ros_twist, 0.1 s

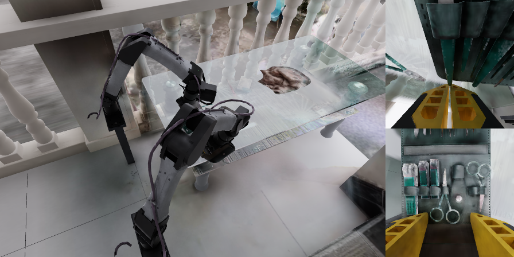R 345 -58 16, -11 43 -90, 97 25 0, 61. L 332 183 14, 2 38 -93, -96 -24 -12, 0. Camera 39 -555 791, 26 59 -76, 92 -40 0

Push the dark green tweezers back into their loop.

right_twist: {linear: {x: 0.000, y: 0.000, z: 0.000}, angular: {x: 0.00, y: 0.00, z: 0.00}}
right_gripper: {position: 0.060}
left_twist: {linear: {x: 0.004, y: -0.032, z: -0.002}, angular: {x: -0.06, y: 0.01, z: -0.01}}
left_gripper: {position: 0.000}
